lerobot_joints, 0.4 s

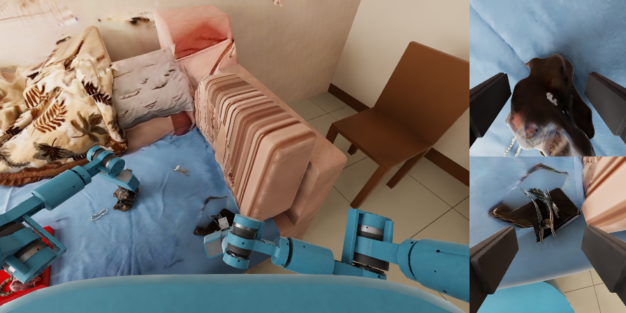R joints -59 100 16 -85 -5 88 56, 395 18 111, 58 10 -81, 31 -94 10, 59. L joints -122 -76 131 -59 -21 68 -9, 630 454 36, 24 6 -97, -31 -94 -13, 72. Torso joints 115. Base. Camera 60 -1 859, 68 -1 -74, -1 -100 1
{"right_j1.pos": -58.9, "right_j2.pos": 100.3, "right_j3.pos": 15.9, "right_j4.pos": -84.8, "right_j5.pos": -5.3, "right_j6.pos": 87.9, "right_j7.pos": 55.6, "right_grip.pos": 81, "left_j1.pos": -121.6, "left_j2.pos": -76.1, "left_j3.pos": 130.9, "left_j4.pos": -59.1, "left_j5.pos": -20.9, "left_j6.pos": 67.5, "left_j7.pos": -9.3, "left_grip.pos": 100, "t1.pos": 114.8, "forward.pos": 0.0, "left.pos": 0.0, "turn_left.pos": 0.0}

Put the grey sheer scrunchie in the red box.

{"right_j1.pos": -58.9, "right_j2.pos": 100.3, "right_j3.pos": 15.9, "right_j4.pos": -84.8, "right_j5.pos": -5.3, "right_j6.pos": 87.9, "right_j7.pos": 55.6, "right_grip.pos": 81, "left_j1.pos": -122.8, "left_j2.pos": -78.4, "left_j3.pos": 130.9, "left_j4.pos": -50.9, "left_j5.pos": -20.8, "left_j6.pos": 62.0, "left_j7.pos": -7.4, "left_grip.pos": 100, "t1.pos": 114.8, "forward.pos": 0.0, "left.pos": 0.0, "turn_left.pos": 0.0}
